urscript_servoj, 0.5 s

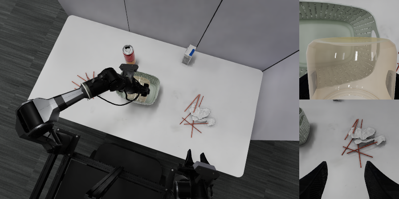R joints 18 14 -26 -8 55 17, 146 -288 226, 78 14 -61, 7 -99 -14, 46. L joints -37 104 -84 -8 52 -35, 335 20 169, 20 -31 -93, 5 -94 33, 88. Camera 147 -100 945, 20 7 -98, 32 -95 0
servoj([0.3060, 0.2416, -0.4606, -0.1447, 0.9539, 0.3053]) # right
rq_move(137) # right
servoj([-0.6466, 1.8155, -1.4687, -0.1405, 0.9138, -0.6093]) # left
rq_move(29) # left

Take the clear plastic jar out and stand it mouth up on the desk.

servoj([0.7771, 0.6115, -0.5708, -0.4810, 0.9066, 1.1924]) # right
rq_move(140) # right
servoj([-0.6791, 1.9077, -1.5751, -0.4387, 0.9801, -0.7269]) # left
rq_move(43) # left
